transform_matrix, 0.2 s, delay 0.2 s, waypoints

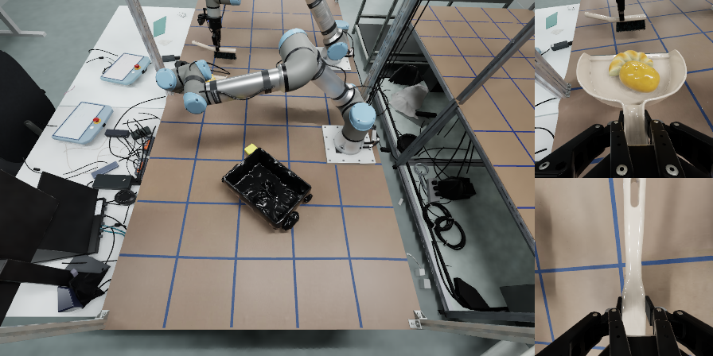R 746 -288 109, 1 17 -99, -7 -98 -17, 35. L 790 194 187, -8 -66 -75, -99 14 -2, 30. Camera 453 1132 999, -3 -48 -87, -100 -1 3
right matrix: 0.997 -0.074 0.006 0.746 -0.074 -0.983 0.167 -0.288 -0.006 -0.167 -0.986 0.109; gripper: 0.035
left matrix: -0.116 -0.990 -0.080 0.790 -0.742 0.140 -0.655 0.194 0.660 -0.016 -0.751 0.187; gripper: 0.030

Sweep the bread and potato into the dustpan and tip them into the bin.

right matrix: 0.997 -0.075 0.008 0.746 -0.076 -0.982 0.171 -0.288 -0.005 -0.171 -0.985 0.110; gripper: 0.000
left matrix: -0.169 -0.974 -0.151 0.768 -0.729 0.227 -0.646 0.384 0.663 0.001 -0.748 0.197; gripper: 0.000
